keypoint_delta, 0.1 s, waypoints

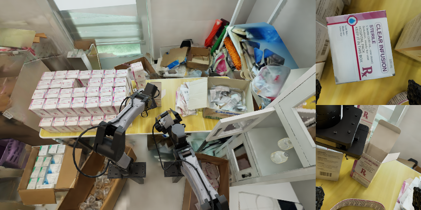R 14 792 393, -38 21 90, 85 -31 43, 93. L -108 837 471, -17 90 40, 92 0 38, 90. Camera 960, -2 87 50, 100 2 0

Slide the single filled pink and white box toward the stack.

R499498499496497498503492501 L496523514488492512496489517
